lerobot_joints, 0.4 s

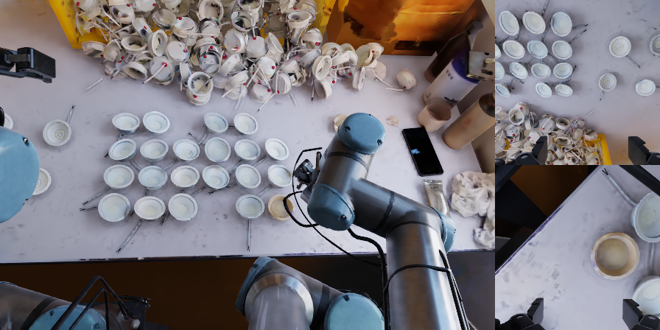R joints 63 -113 146 -123 -90 19, 292 -243 82, 0 0 -100, 73 69 0, 87. L joints 73 -125 112 -103 -81 -15, 379 307 416, 47 2 -88, -1 100 2, 88. Camera 1 3 861, 44 -10 -89, -5 -100 8
{"right_j1.pos": 62.7, "right_j2.pos": -113.4, "right_j3.pos": 145.9, "right_j4.pos": -122.5, "right_j5.pos": -90.0, "right_j6.pos": 19.2, "right_grip.pos": 100, "left_j1.pos": 72.9, "left_j2.pos": -125.2, "left_j3.pos": 112.2, "left_j4.pos": -103.2, "left_j5.pos": -80.7, "left_j6.pos": -15.3, "left_grip.pos": 100}

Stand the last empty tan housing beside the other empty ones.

{"right_j1.pos": 77.9, "right_j2.pos": -111.0, "right_j3.pos": 145.2, "right_j4.pos": -124.2, "right_j5.pos": -90.0, "right_j6.pos": 35.1, "right_grip.pos": 100, "left_j1.pos": 72.9, "left_j2.pos": -125.2, "left_j3.pos": 112.2, "left_j4.pos": -103.2, "left_j5.pos": -80.7, "left_j6.pos": -15.3, "left_grip.pos": 100}
